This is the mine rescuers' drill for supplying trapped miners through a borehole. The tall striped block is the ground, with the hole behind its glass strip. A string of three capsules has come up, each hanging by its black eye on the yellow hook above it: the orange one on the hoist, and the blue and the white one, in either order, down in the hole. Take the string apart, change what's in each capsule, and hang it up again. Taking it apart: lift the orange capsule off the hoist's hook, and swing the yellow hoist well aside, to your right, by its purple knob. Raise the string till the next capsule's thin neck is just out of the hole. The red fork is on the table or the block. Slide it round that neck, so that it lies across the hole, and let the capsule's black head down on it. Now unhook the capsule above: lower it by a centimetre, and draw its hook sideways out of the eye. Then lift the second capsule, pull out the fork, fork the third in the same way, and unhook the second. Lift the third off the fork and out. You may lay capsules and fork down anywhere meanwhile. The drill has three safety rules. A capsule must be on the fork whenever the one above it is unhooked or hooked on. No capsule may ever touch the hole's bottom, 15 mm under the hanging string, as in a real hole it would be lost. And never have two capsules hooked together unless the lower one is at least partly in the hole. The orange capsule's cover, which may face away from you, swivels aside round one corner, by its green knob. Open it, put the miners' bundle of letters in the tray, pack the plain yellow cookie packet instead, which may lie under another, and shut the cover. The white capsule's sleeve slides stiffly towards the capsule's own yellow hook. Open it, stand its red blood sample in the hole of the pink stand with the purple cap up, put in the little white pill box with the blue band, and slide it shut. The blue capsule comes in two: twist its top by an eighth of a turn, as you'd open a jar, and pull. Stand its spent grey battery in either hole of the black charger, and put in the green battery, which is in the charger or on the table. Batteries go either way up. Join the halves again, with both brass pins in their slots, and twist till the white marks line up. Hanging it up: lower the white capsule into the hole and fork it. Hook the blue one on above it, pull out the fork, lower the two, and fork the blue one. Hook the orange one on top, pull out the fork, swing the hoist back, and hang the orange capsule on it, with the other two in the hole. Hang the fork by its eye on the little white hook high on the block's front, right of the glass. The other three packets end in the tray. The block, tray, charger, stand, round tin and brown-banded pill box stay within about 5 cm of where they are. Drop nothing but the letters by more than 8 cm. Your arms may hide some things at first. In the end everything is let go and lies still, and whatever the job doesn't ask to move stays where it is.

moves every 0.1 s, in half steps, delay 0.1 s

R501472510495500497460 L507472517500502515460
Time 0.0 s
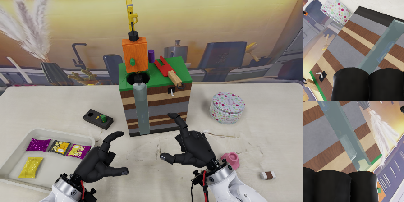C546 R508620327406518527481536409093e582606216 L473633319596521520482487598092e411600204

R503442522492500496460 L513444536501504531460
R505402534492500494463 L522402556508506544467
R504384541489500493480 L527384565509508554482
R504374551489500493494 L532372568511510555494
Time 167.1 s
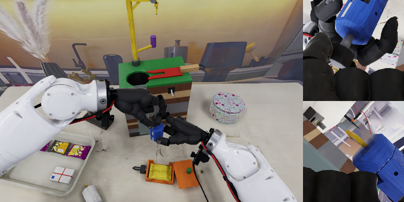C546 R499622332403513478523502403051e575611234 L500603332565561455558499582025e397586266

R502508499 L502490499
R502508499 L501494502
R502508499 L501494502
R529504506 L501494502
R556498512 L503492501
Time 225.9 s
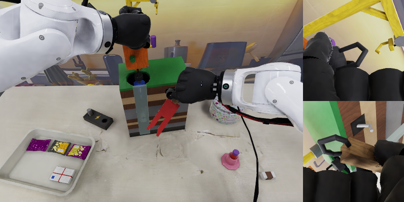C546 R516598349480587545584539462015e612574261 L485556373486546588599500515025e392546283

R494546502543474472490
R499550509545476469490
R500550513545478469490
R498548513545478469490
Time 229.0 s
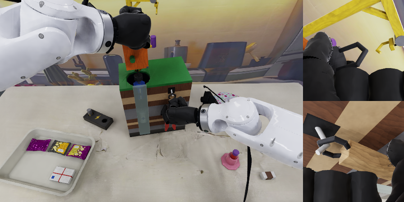C546 R513621360488542590599499513032e607578266 L486556373486547587599500516025e392546283

R507456450492508507500
R507438456483518514500
R506414471476526522500
R507402481469534529500
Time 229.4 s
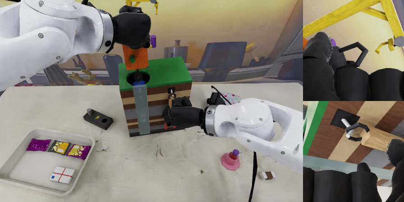C546 R515612351494551586600507503032e611575261 L485556373486547587599500516025e392546283

R509392489470536531500
R507394487470536531500 Le500488500
R506402498468534531500 Le500488500
R501410504467532534500
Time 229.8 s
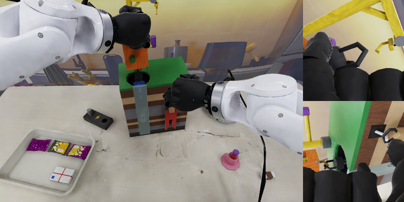C546 R517592348502571570593525472032e612574260 L485556373486547587599500516025e392545283

R502422520467530536500e465532534
R499434530465526536500e458528540
R501450542464524539500
R500456552465524541500
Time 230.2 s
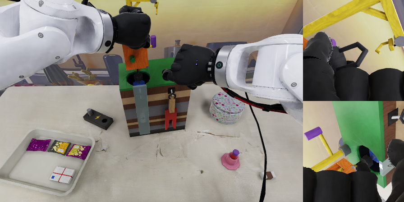C546 R516579351493587548576536445032e605579267 L485556373486547587599500516025e392544283

R498470559463522541500
R495476563463520543500
R494486569463518543500
R494494573463516543500
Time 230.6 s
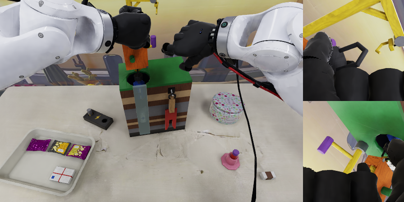C546 R514573362471592525555538425032e597581276 L485556373486547587599500516025e392544283

R493500578462516546500
R492504580462516546500
R492508580462514546500
R490508581463514547500
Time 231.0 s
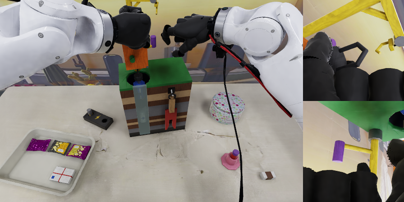C546 R512574377443582505535530411032e587582283 L485556373486547587599500516025e392544283

R490508583463516547500
R490510583463514547500
R491508578464514545500
R492508574465514542500
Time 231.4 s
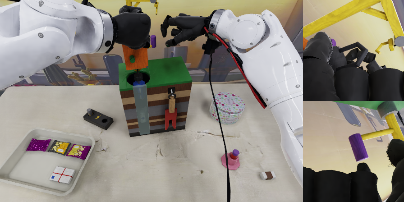C546 R509575393419558492519514403032e575580291 L485556373486547587599500516025e392544283

R495506556475510533500
R498506540482506522500
R500500521491504511500
R500496506
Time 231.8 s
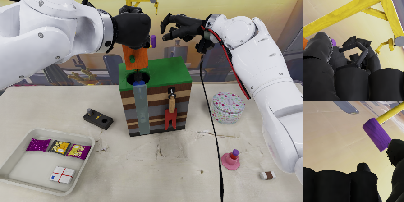C546 R507577403408539489512500401032e567576296 L485556373486547587599500516025e392544283

hold
hold
hold
hold
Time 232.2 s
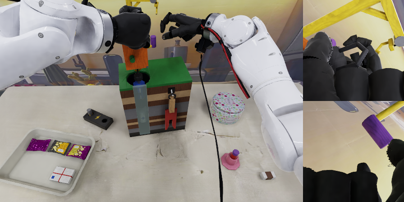C546 R507576403408538489511500401032e566575296 L485556373486547587599500516025e392544283

R487506500
R474512498
R462518493
R460520494
R463518495
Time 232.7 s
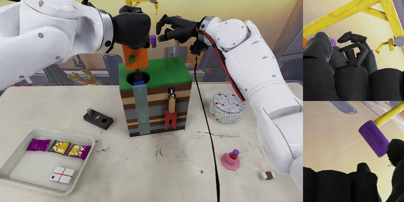C546 R502578403408537490511500401032e564577296 L485556373486547587599500516025e392544283

R467516496
R482510497
R493504498
hold
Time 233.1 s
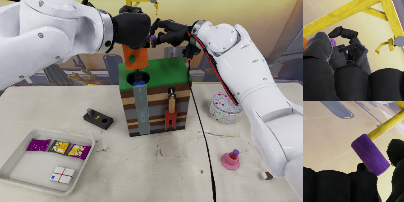C546 R497581402408537490511500401032e562578296 L485556373486547587599500516025e392544283

hold
R499502498500500500477
R499502498500500500477
R500502500500500500492
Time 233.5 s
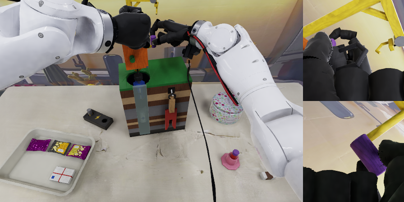C546 R497580402408537490511500401019e562578296 L485556373486547587599500516025e392544283

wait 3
R500502500500500500506
hold
R511502476500504500500
R522502449500510500500
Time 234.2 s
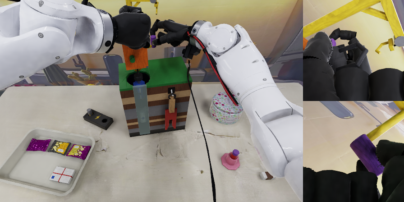C546 R498580402408537491510500401017e563580294 L485556373486547587599500516025e392544283

R516502426502512499500
R503502417501512497500
R490502428500508500500
R482502443500506500500
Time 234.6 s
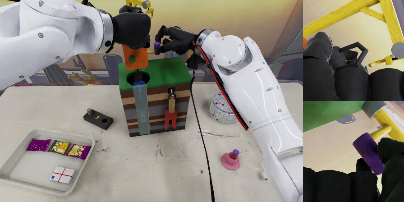C546 R501580389407537500500500400015e570593283 L485556373486547587599500516025e392544283

R477502455500504500500
R475502460500502500500
R474502464500502500500
R470502465500502500500
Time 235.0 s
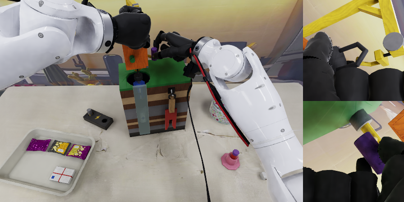C546 R499580382407537505494500400015e571598276 L485556373486547587599500516025e392544283

R478502476
R483502485
R489502491
R489502491
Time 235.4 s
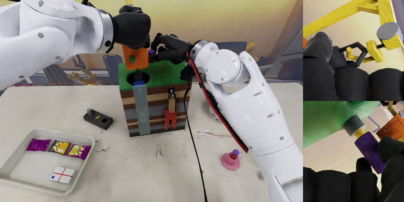C546 R497581379407537507493500400014e570600274 L485556373486547587599500516025e392544283

R489502491
R489502491
R489502491
R489502493
R489502493
R489502493
R489502493
R489502493
R489502493
R498498492500498500516
R508494491500498500516
R529486493500498500507 L500506500498502501490
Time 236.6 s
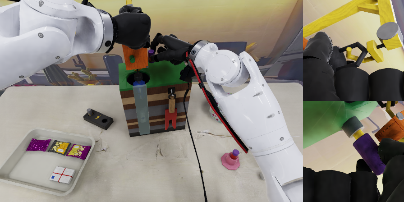C546 R496581379407537507493500400018e570600273 L485556373486547587599500516025e392544283

R549478497 L500512500
R561472500 L500516500
R565472500 L499518498
R557476501 L499514498
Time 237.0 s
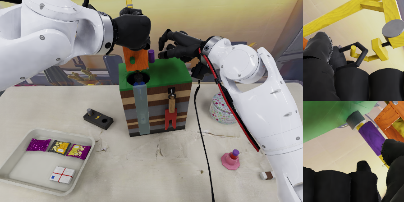C546 R505577377407537505495499400024e575599272 L486557373486547587599500515025e392544283

R546482500 L500506500
R525490499
R511496503
hold
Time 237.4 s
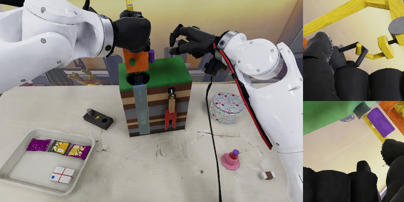C546 R512574377407537506494500400024e579598272 L485558372486547587599500515025e391545282

R504498501
R504498501
hold
R503498501
R503498501
R504498501
R504498501
R503498501
R503498501
R504498501
R504498501 L501492491499500503514
R504498501 L503482482499500503509
R505498503 L508470460500500500505
R505498503 L510456444
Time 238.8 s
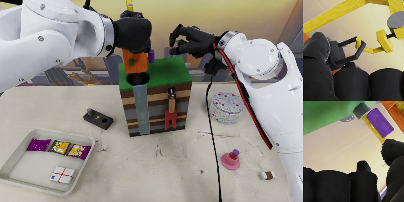C546 R512574377407537505494500400024e579598272 L486557370485549586599502516028e391544282

L512458444
L510462453
L504476474
L501486491
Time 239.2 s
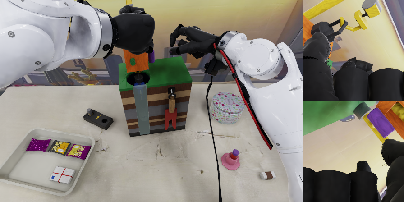C546 R512574377407537506494500400024e579598272 L488552360485549586599501516028e390543281

L498494501
L498494501
L498494501
L500494500
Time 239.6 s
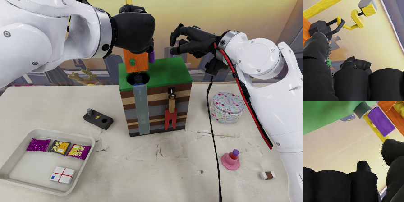C546 R512574377407537506494500400024e579598272 L488551359486548586599501516028e390543281

L500494500
L500494500
L500494500
L500494500
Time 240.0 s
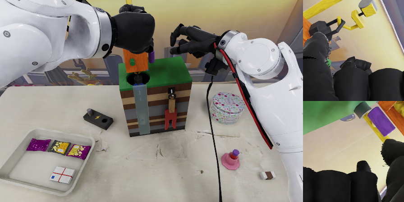C546 R512574377407537506494500400024e579598272 L488551359485548586599501516028e390543281

L500494500
L500494500
L500496500
hold
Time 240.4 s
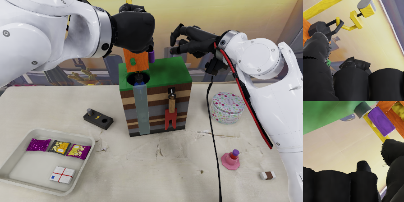C546 R512574377407537506494500400024e579598272 L488550360486548587599501516028e390543281

hold
hold
hold
hold
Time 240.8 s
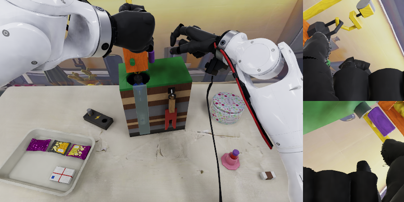C546 R512574377407537506494500400024e579598272 L488550359486548587599501516028e390543281

hold
hold
hold
hold
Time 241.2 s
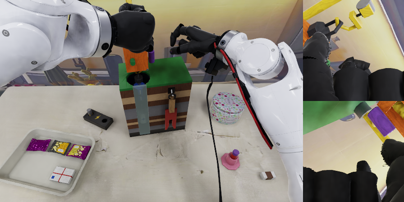C546 R512574377407537506494500400024e579598272 L488550359486548587599501516028e390543281

hold
hold
hold
hold
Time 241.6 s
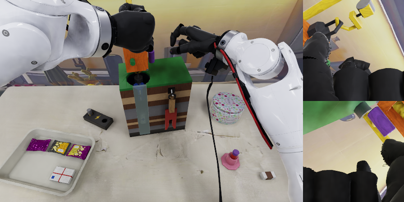C546 R512574377407537506494500400024e579598272 L488550359486548587599501516028e390543281

hold
hold
hold
hold
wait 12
done
